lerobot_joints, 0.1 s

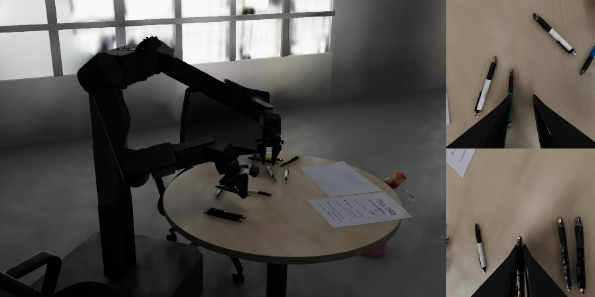R joints -37 23 46 -87 -54 -53 65, 518 -162 52, 38 15 -91, -21 -95 -25, 9. L joints 55 -29 -65 64 65 -30 -64, 526 134 63, 8 -37 -92, -85 -50 13, 37. Camera 993 -1665 797, -32 88 -34, 94 34 0
{"right_j1.pos": -37.1, "right_j2.pos": 23.5, "right_j3.pos": 46.2, "right_j4.pos": -86.7, "right_j5.pos": -54.1, "right_j6.pos": -53.0, "right_j7.pos": 65.4, "right_grip.pos": 9, "left_j1.pos": 55.3, "left_j2.pos": -28.9, "left_j3.pos": -65.2, "left_j4.pos": 64.1, "left_j5.pos": 64.5, "left_j6.pos": -29.7, "left_j7.pos": -64.0, "left_grip.pos": 37}

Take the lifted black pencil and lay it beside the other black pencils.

{"right_j1.pos": -39.4, "right_j2.pos": 25.3, "right_j3.pos": 49.3, "right_j4.pos": -84.3, "right_j5.pos": -51.9, "right_j6.pos": -51.0, "right_j7.pos": 67.9, "right_grip.pos": 4, "left_j1.pos": 55.3, "left_j2.pos": -29.9, "left_j3.pos": -67.5, "left_j4.pos": 62.4, "left_j5.pos": 57.2, "left_j6.pos": -33.7, "left_j7.pos": -58.7, "left_grip.pos": 38}
